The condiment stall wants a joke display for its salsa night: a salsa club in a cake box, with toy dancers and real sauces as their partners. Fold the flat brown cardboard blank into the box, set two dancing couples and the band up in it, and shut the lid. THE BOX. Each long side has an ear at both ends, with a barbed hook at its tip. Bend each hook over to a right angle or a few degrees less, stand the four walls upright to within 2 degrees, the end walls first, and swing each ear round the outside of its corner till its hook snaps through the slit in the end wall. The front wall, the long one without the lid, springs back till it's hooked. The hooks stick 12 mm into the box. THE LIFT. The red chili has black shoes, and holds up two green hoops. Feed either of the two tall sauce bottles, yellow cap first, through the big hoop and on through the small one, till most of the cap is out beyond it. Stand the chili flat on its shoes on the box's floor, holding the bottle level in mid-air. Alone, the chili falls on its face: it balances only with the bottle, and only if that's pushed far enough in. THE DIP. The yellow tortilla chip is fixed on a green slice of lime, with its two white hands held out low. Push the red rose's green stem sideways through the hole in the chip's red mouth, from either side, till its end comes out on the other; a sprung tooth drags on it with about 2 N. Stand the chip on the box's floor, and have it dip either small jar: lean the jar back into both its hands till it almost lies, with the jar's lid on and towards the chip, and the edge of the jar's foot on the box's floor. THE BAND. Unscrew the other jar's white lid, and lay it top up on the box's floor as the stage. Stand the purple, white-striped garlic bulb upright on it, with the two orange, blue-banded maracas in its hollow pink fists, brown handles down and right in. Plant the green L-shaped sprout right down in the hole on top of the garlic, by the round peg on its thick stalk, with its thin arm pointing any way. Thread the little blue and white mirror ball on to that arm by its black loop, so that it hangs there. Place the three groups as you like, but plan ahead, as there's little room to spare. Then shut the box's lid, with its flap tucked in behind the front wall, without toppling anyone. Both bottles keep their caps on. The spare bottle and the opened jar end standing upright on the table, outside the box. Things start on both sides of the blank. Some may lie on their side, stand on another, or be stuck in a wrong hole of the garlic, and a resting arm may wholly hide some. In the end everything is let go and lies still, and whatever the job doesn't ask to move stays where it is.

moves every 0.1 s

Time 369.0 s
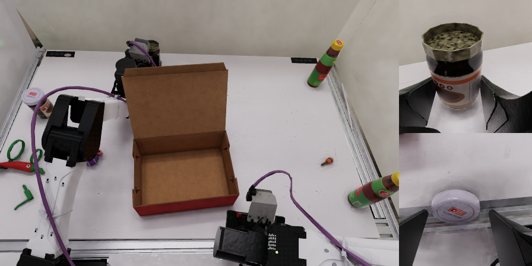C559 R538673274501591541599504488086 L468662425526502597597498474060

R497504504
R496502503
R497501503
R498501503
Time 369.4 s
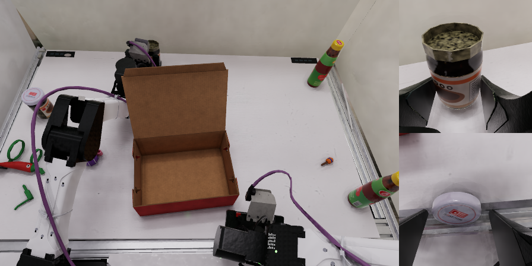C559 R537674274501591541599505488086 L468662425526502597597498474060

R498501502
R498501502
R498501502
R498501502
R498501502
R498501502
R498501502
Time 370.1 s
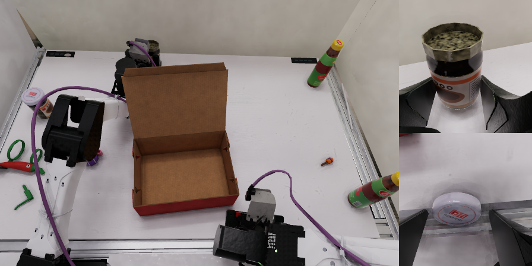C559 R537674274500591541599505488086 L468662425526502597597498474060

R498501502
R499501501
hold
hold
